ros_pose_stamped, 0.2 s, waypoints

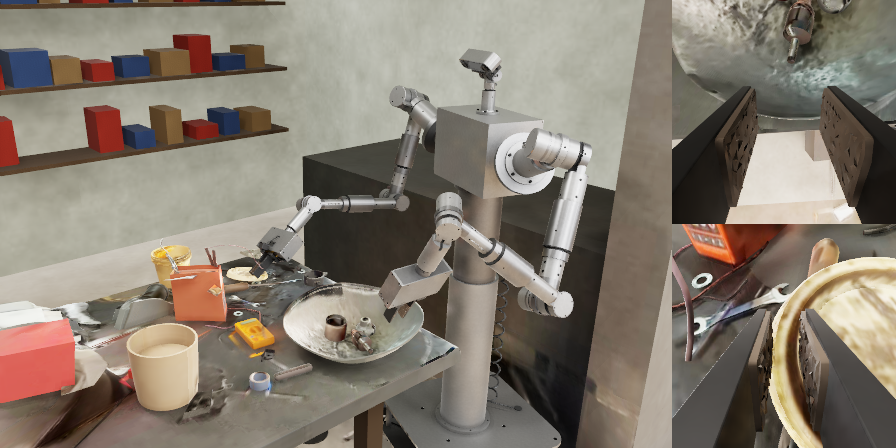R 637 -175 60, 75 31 -58, 29 -95 -14, 13. L 435 417 177, 14 -48 -86, -96 -26 -1, 32. Camera 1018 1616 884, -32 -88 -34, -94 34 0
right_pose: {position: {x: 0.6372, y: -0.1755, z: 0.0597}, orientation: {x: -0.884, y: -0.099, z: -0.439, w: 0.126}}
right_gripper: {position: 0.0128}
left_pose: {position: {x: 0.4352, y: 0.4172, z: 0.1768}, orientation: {x: 0.766, y: -0.588, z: 0.212, w: 0.154}}
left_gripper: {position: 0.0318}

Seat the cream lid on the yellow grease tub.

right_pose: {position: {x: 0.6387, y: -0.1751, z: 0.0719}, orientation: {x: -0.883, y: -0.095, z: -0.442, w: 0.129}}
right_gripper: {position: 0.0017}
left_pose: {position: {x: 0.4354, y: 0.4173, z: 0.1770}, orientation: {x: 0.766, y: -0.588, z: 0.212, w: 0.154}}
left_gripper: {position: 0.0321}
